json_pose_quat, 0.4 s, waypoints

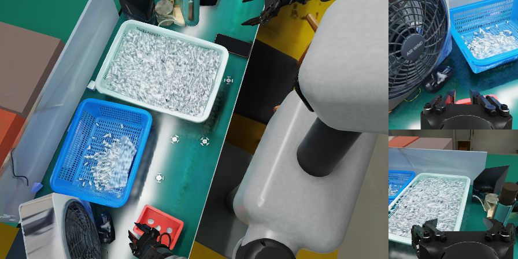R 300 -452 298, 75 31 -58, 38 -93 -1, 89. L 317 306 112, 66 -10 -74, -16 -99 0, 29. Camera 149 207 1109, 14 -27 -95, -89 -45 0
{"right": {"position": [0.300, -0.452, 0.298], "rotation": [0.092, -0.872, -0.170, -0.450], "gripper": 0.089}, "left": {"position": [0.317, 0.306, 0.112], "rotation": [0.027, 0.931, -0.076, 0.357], "gripper": 0.029}}

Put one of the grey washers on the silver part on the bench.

{"left": {"position": [0.302, 0.280, 0.096], "rotation": [0.009, 0.985, -0.073, 0.157]}}
